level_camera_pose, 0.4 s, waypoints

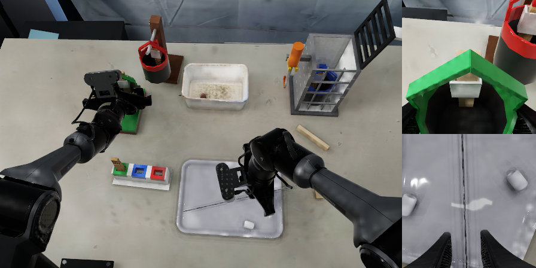R 99 774 237, -7 100 -2, -22 0 97, 25. L -222 731 488, -2 57 82, 100 -1 3, 74. Camera 850, -2 90 44, 100 3 0
R525694309493600498478500597025 L444683372498557582600499503074

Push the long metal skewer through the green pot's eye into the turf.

R525694309493600498478500598026 L435686379488558581599500515050
